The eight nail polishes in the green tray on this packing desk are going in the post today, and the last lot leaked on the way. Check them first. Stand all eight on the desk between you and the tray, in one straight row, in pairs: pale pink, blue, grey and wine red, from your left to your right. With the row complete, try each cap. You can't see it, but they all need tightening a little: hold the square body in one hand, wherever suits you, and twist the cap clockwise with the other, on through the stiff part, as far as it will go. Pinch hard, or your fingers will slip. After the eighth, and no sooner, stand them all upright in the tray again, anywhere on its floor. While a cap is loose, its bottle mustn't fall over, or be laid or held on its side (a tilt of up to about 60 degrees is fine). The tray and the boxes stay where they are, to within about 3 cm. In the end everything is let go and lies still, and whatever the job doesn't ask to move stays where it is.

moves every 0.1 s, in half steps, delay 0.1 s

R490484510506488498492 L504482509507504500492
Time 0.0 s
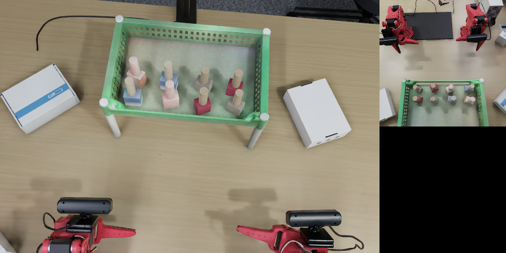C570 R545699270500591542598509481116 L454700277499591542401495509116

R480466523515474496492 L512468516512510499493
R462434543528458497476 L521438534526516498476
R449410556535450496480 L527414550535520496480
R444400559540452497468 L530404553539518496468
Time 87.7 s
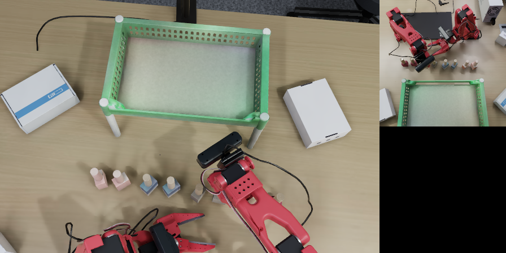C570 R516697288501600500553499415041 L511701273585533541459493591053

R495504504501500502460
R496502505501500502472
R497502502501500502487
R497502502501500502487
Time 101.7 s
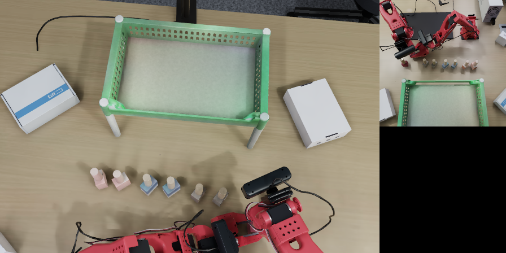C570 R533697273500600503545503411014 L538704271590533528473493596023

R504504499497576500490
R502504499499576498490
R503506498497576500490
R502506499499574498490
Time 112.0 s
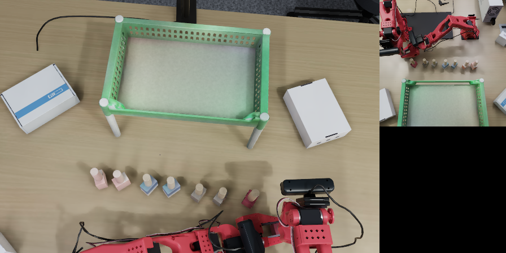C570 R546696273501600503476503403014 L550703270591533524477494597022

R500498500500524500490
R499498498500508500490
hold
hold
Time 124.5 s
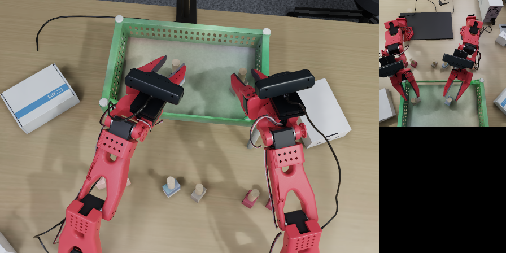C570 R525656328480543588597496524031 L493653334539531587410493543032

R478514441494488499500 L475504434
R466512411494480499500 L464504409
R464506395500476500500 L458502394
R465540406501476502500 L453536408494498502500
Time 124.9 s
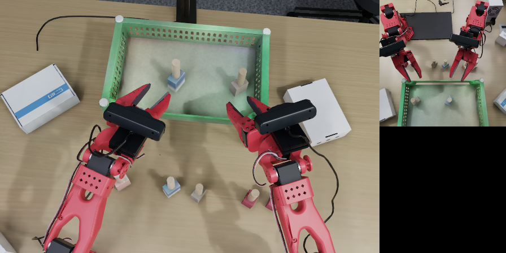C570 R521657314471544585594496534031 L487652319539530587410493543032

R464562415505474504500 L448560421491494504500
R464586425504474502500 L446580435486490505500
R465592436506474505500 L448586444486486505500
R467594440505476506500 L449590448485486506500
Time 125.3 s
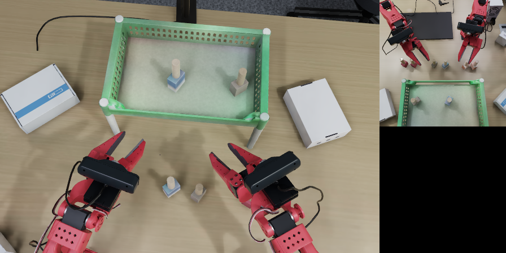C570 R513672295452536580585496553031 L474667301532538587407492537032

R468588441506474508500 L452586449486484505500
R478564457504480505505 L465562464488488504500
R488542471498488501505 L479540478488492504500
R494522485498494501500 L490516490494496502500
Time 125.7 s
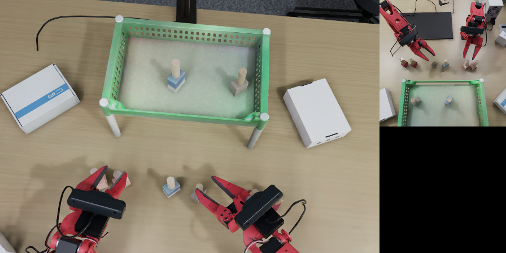C570 R508684286439529574577497564035 L466681293522547585405492529032

R498512494 L499504498
hold
R498502497
R498502497
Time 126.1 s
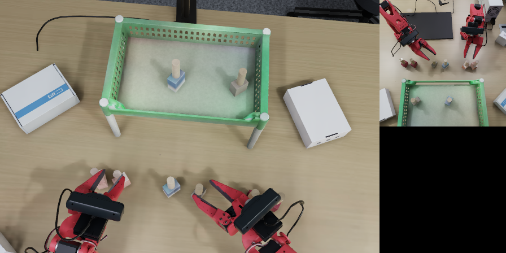C570 R508685286439529574576497564036 L466682293522548585405492529032

hold
hold
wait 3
R495518506 L505516506503502500510
R490534510 L508532514503502500510
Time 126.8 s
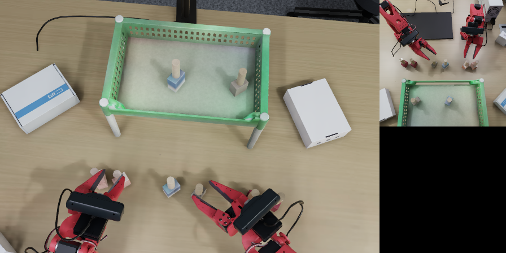C570 R507687286439530573576498565036 L466683294522548585405492529035

R486544511499498498500 L512544516502504499507
R481546512500496500500 L517552512498506501500
R485528506 L516538505496508501500
R488510501503496500500 L512520499494506502500
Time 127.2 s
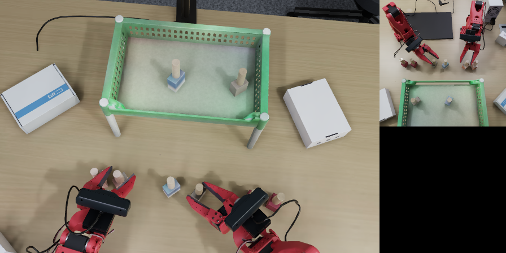C570 R505697287438533571575498566036 L468691297524547585405492531042

R494500502504498502464 L507506500498504501460
R498500501501500502464 L504500499500502500460
R498498501501500502477 L504498499502502499471
R498498501503500500486 L504500499502502499486
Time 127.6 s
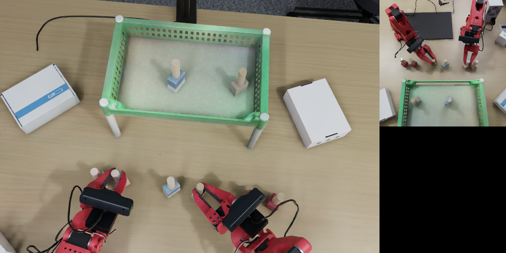C570 R504697287437531571574498567014 L469692297525549584406492532015

R498498501502500499487 L504500499500502500486
R498498501500500500487 L503498500500502500486
hold
hold
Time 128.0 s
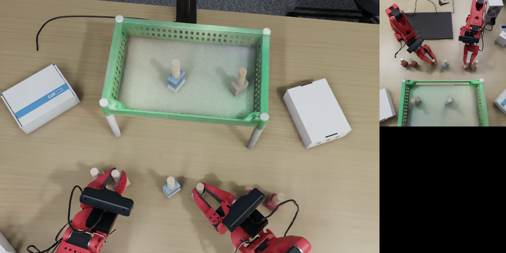C570 R504697287437531571574498567014 L469692297525549584406492533015

hold
hold
hold
R500480500 L500482500
R501460502 L500462500
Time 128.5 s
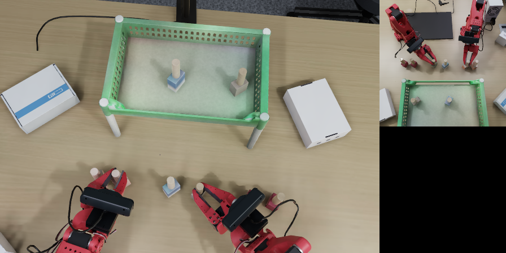C570 R504696287437532571574498567014 L469692297525550583406492533015

R500430500 L501426502
R502414499 L501398504508500497490
R500398503 L501386504510500497490
R499392506 L500390503
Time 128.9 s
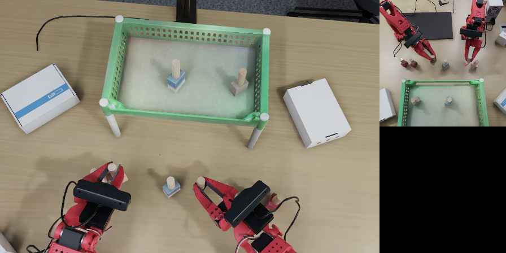C570 R504680287438534570574497567014 L470675296525551582406492534015

R503390528506510505490 L503392520
R509394548506516505490 L508392537506498498490
R513408570502522503490 L511406554
R512420583502524503490 L514414569506496498490
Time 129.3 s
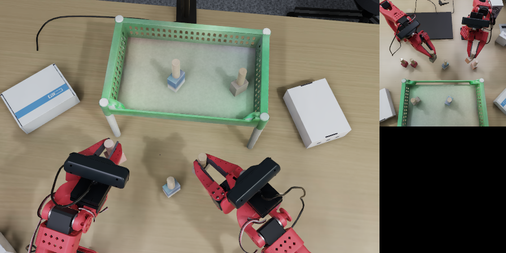C570 R504661294442532575578497562014 L472657302526550582406492534015

R512442596504524502490 L516444585
R514460602505524504490 L515460594508496497490
R514482599505522504490 L516484591509496496490
R514498595504518502490 L514490585520496493490
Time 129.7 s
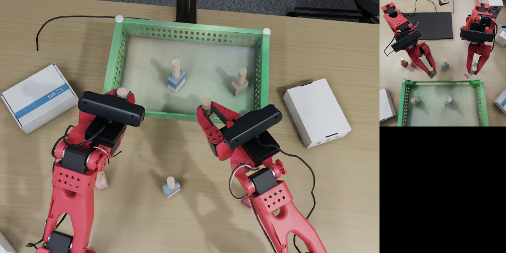C570 R505653317456533584588497547014 L478650323526551582406492534015

R513504580508514504490 L510496573525496494490
R514500565515512506490 L507494562530496490490
R511532552505510504490 L504528549512496496490
R511562544497508500490 L501560542494496502490
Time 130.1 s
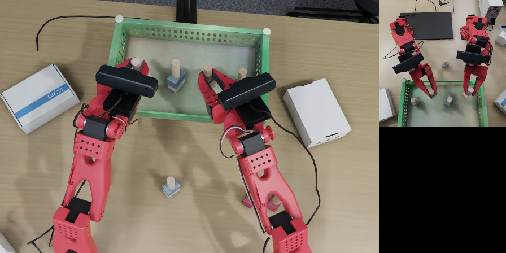C570 R506657331462530587591497541014 L482653336527540588406492533015

R509554528497506500490 L496550525490498503490
R508530511 L493520510496498501490
R506510505 L489506506
R508504504 L489500506
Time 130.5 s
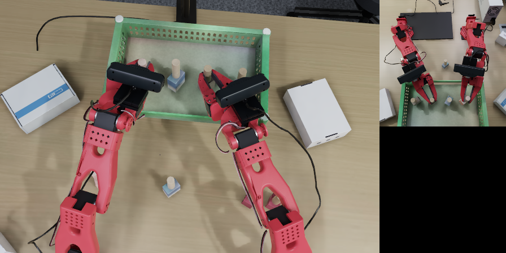C570 R506666335464531588592497539014 L483661340527544586406492533015

R508502504 L490500503
R506504505 L488500501
R507504502 L490500500
R507502502 L488500501
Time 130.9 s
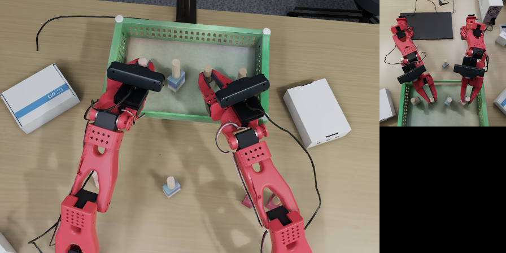C570 R507666335464530588592497539014 L483661340527544586406492533015

R505502504 L491502502
R504502502 L494496502
hold
hold
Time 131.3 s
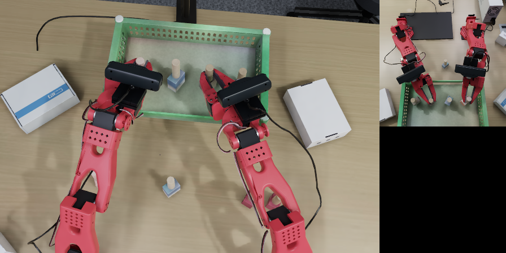C570 R507666335464530588592497538014 L482661340526544586406492532015

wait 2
R501500502500500500519 L500500500500500500518
R500500500500500500519 L500500500500500500518
R500498500500500500515 L500500500500500500514
hold
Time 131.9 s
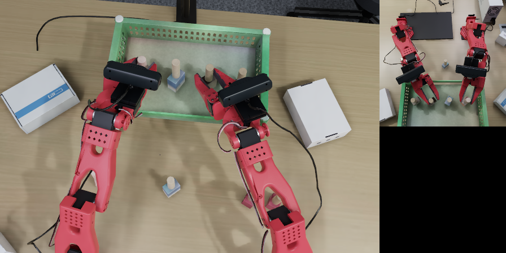C570 R508666336465530589593497538031 L481661341525544586405492531031

hold
hold
hold
R504490499 L496490501504498499500
R512478499500502500500 L491478502509498498500
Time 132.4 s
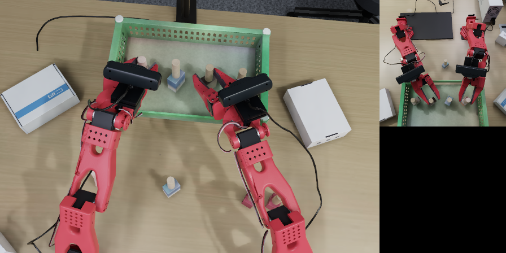C570 R508665336465530589593497538032 L481661341525544586405492531031

R516464488 L487464490508498497500
R518460477497502500500 L485450476506498498500
R514470449500498500500 L498462451504504499500
R511494452 L506490455
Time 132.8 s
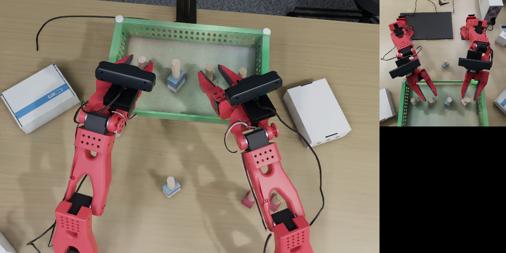C570 R511657330466529589593498537032 L479654336525541588405492530031

R512512429496496498500 L517502432500512500500
R522510399496494498500 L522504403500516500500
R530506387496494498500 L523500390502520499500
R536540398488498494500 L523532400497522502500
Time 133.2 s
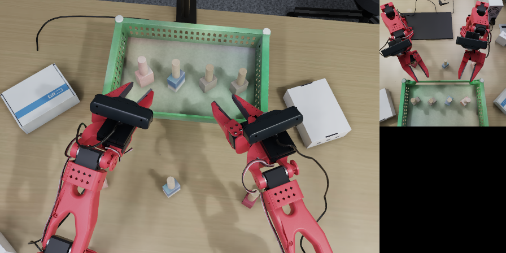C570 R517657311464529589592498538032 L481653318533540585408491539031

R546564408484502492500 L528554407492526503500
R549586418479506488506 L528574421491526504507
R548592427478508487506 L530582433494526505507
R547592432476510488507 L528588437490526507507
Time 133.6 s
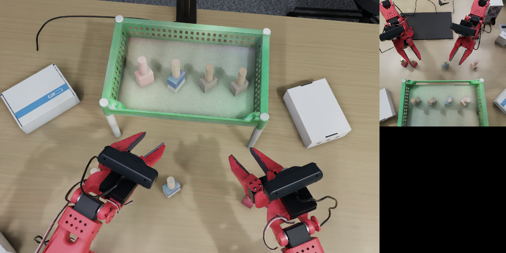C570 R525669295467539586593498536035 L486665302544546577416491554035

R545586436479510488500 L527580440492528506500
R531564454480508490500 L520556457497522502500
R518542471481504492500 L514536472498514501500
R509518486491502494500 L509512486500508500500
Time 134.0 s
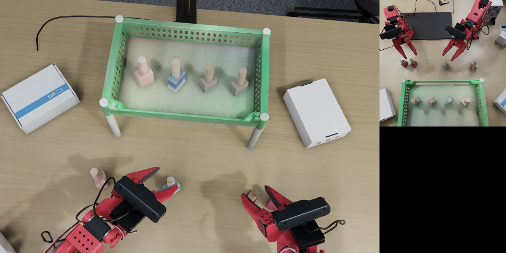C570 R533684283477555580595496530040 L491681291554553565427491568040

R503506498 L505500494
R502504499 L503496498
R502504499 L503496498
L503496498
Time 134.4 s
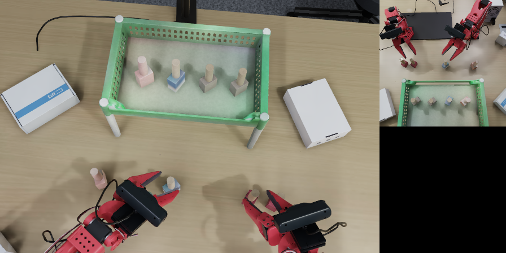C570 R533685282477556580595496530040 L491682291554553565427491568040

L504494499
L503498498
hold
hold
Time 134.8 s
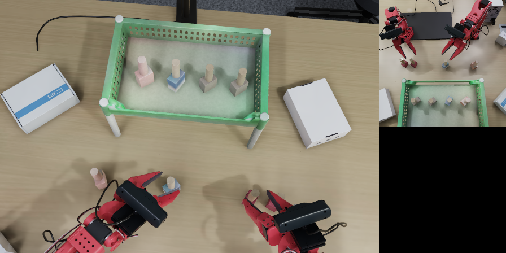C570 R533685282477557579595496530040 L492681290555553565428491569040

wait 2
R496516505 L506516505
R492534513503498500500 L512534509
R488542517507494502500 L513552508497502502500
R482546516507492502500 L516554508
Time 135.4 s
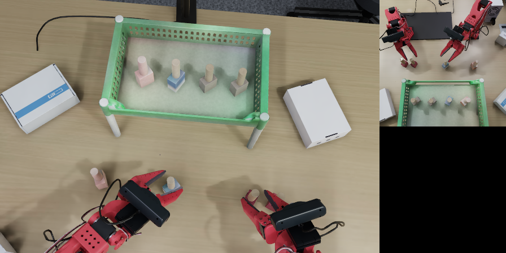C570 R533690284477557579595495530040 L494685292557550566428491569040

R484532509503494500500 L512538503498504501500
R489520498496494498500 L508522497
R493504500500496500460 L505508496498502501460
R496500501500498500460 L500506497497500502460
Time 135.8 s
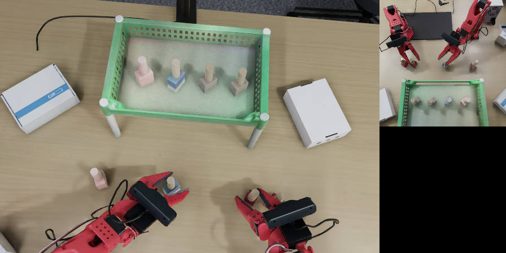C570 R531696286475555579594495533034 L496691292558550564430491571034

R497498500500498500473 L499504498498500501473
R497498500500498500486 L499504498498500501490
R497500500500498500486 L499504498498500501490
R497498500501498502486 L499504498498500501490
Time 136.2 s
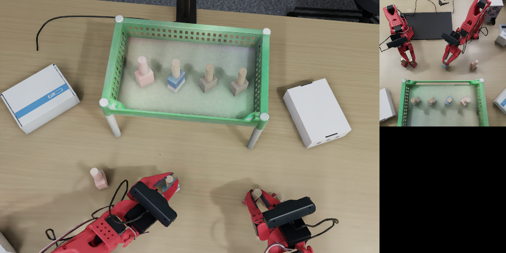C570 R531696286474555579594495534015 L496691292558550564430491571011

R497500500
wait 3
R500478500 L498482501
R500460500 L500462500
R500428503 L501430502
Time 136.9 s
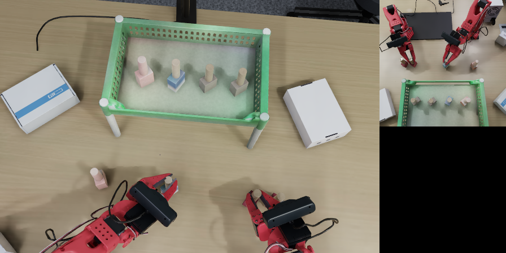C570 R531693285474557578594495534015 L495691291556556561431491571011

R500406503 L505398506506500495490
R498392504 L503384508508498494490
R498390504 L502386506505498494490
R487396522504496502490 L491386524508490494490
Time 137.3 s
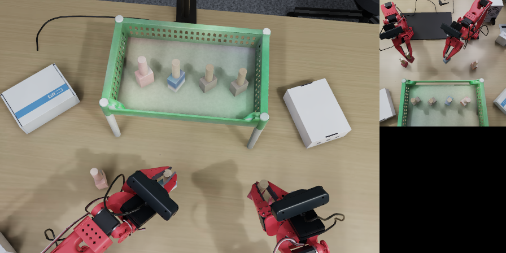C570 R530676286474557578594495534015 L496674291556556561431491572011

R474400539504494502490 L481392544508480494490
R465416556504492502490 L470408563505472496490
R459426568506492501490 L465416574506470495490
R452444576504492502490 L460436583506468495490
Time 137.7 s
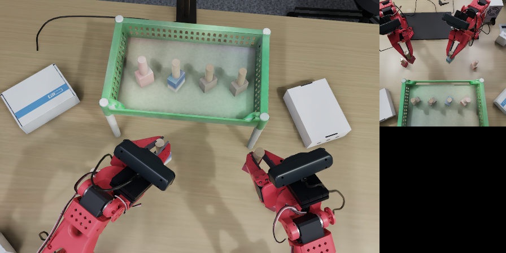C570 R524658296471557577592496538015 L492654301548554569422491562011

R448450581507494502490 L456448588506468495490
R450468583518494507490 L453470590511470494490
R444480592530494513490 L451482592521470492490
R454496572530496513490 L457496572518476494490
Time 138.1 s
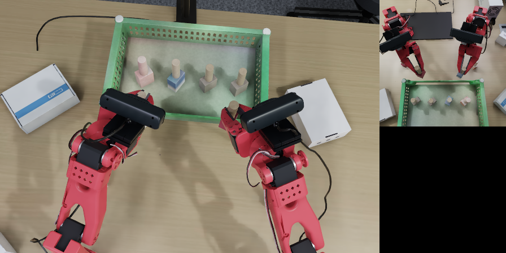C570 R512654317466552578590495543015 L483650322530552580409492540011

R466504551526496511490 L465504556512482496490
R480542533500498500490 L478536534501490502490
R488578521477500490490 L490562517494496502490
R496554508481500492490 L494552505494498502490
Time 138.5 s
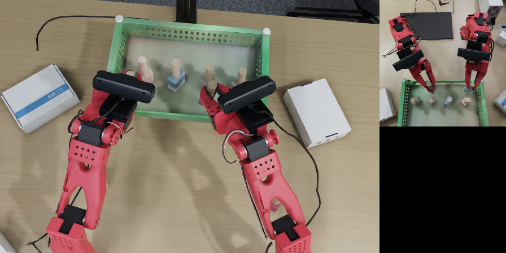C570 R507664325464551578589495544015 L480660330524554580406492534011

R498520501493500498490 L494520502
R500506500 L494510502
L494504502
L494502502
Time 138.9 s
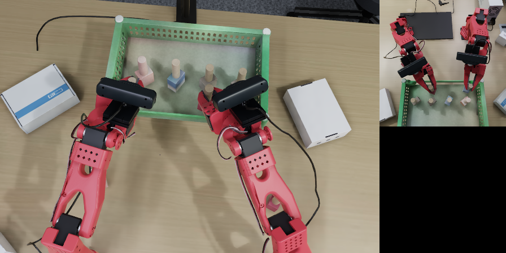C570 R506665325465553577589495545015 L480660330525550583406492534011

L494502502
L494502502
L494502502
L494502502
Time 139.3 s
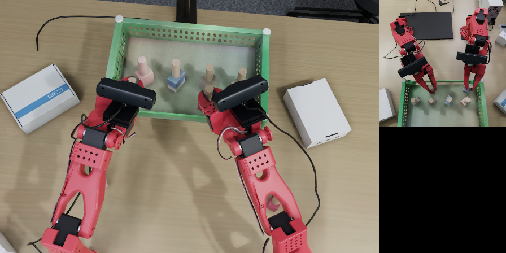C570 R506665325465553577589495545015 L480660330525550583406491534011

L494502502
L496502501
hold
R500498500500500500518 L498502501498500501522
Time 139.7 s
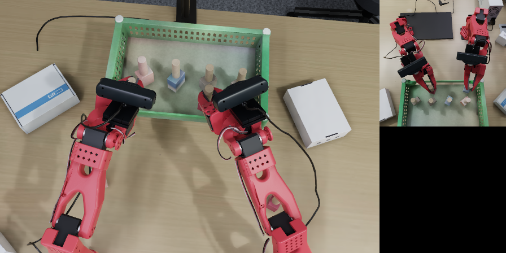C570 R506665325465553577589495545015 L479660330525550583406491533011

R500500500500500500518 L498500501498500501522
R500498500500500500514 L500500500500500500517
L503494498
L502494499
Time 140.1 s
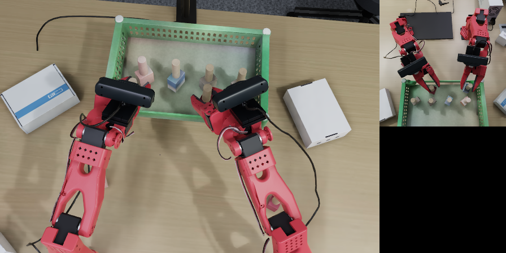C570 R506665325465553577589495545031 L479661331524551582406491533031

L503496500
hold
R510490503504504502500 L496486498500498500500
R519478506507506502500 L489478496
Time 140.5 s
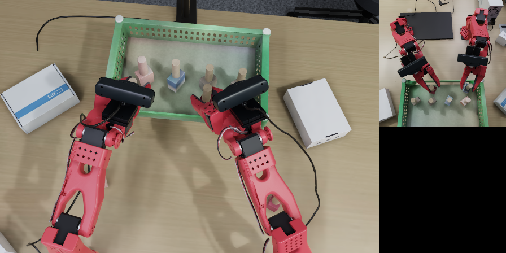C570 R506665325465553577589495545031 L478660330524552582406491533031

R522464493507506502500 L486464488502496499500
R523450480507504502500 L483458478
R534466455 L477470452502496499500
R530492460 L481484464
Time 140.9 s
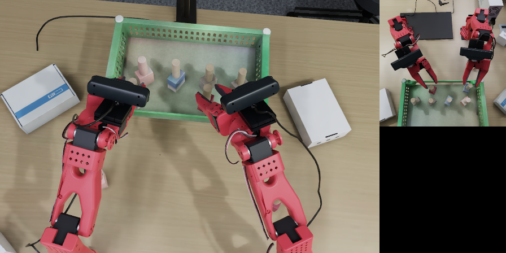C570 R510657320465549580590495543031 L475653324522552583405491531031

R538506444497504500500 L478500461500496500500
R554514419496508498500 L466512435497492500500
R566512405499510498500 L458512421503490498500
R567548420490514497500 L459548436500488500500
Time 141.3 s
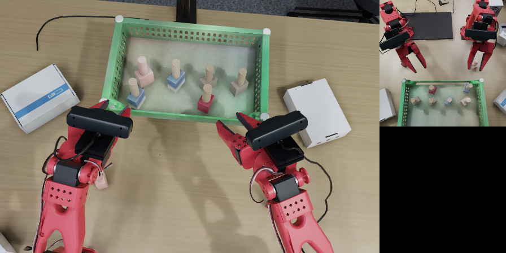C570 R519657306467548581591495540031 L470654313519552583405491528031

R568568431488518494500 L460568447500486500500
R568582437485522494507 L464578455497486500507
R567584440486526495507 L466578458499484498507
R566586441484530495507 L466576461499484498507
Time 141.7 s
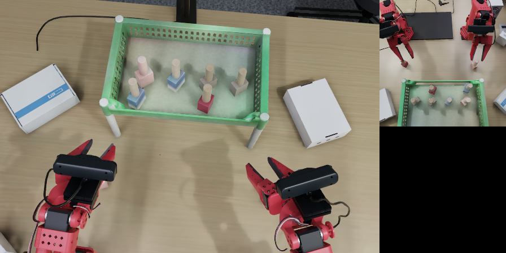C570 R534672290482556581597495525037 L461670300510553584402490518037

R564580445484532495500 L466574461500482500500
R546558461488526497500 L477554472502486499500
R528538474492518499500 L485536484499490498500
R513516488496508498500 L491516492499494498500
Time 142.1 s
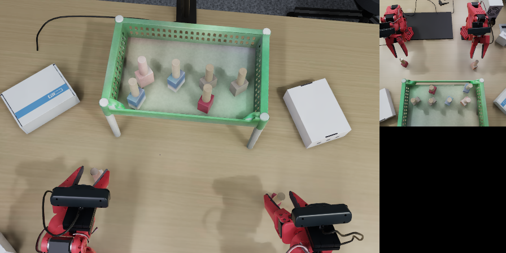C570 R544684281498563578600495507040 L456681294503551586401490509040

R505506496 L496504498
hold
hold
hold
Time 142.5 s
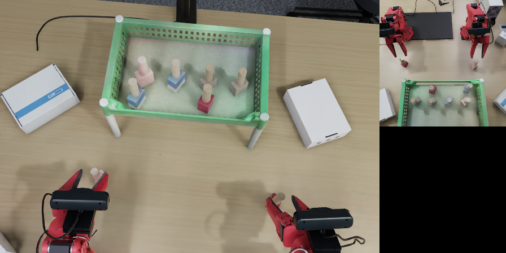C570 R544685281499563578600494506040 L456682294502552586401490509040

R500518507 L502518506
R496536515497498500500 L505534514500502500500
R493544520500496500500 L509544518500504500500
R490550520504494499500 L513550520500506500500
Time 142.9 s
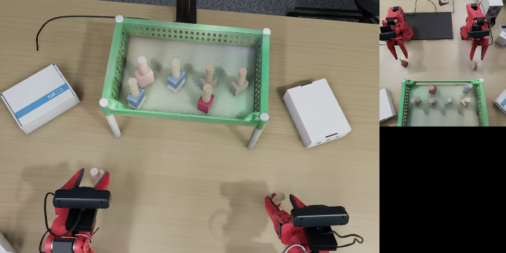C570 R544690283499564577600494506040 L456686296502551586401490508040

R490536510502494499500 L513536510500508500500
R490518503500494500500 L513520500497506500500
R494502505503496500460 L510504503502504499460
R497500502500498500460 L506502501500502500460
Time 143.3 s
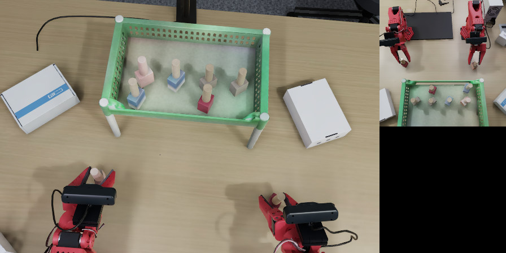C570 R543696285496564577599494510033 L457692298505552586401490511034

R498498501500498500473 L503500500502502499473
R498498501503498500486 L503500500502502499486
R498500501503498500486 L504500499500502500486
R498498501503500500486 L504500499500502500486
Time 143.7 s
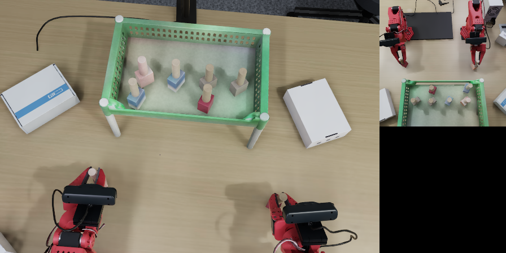C570 R543696285496564577599494510014 L457692298505552585401490512015

hold
hold
hold
hold
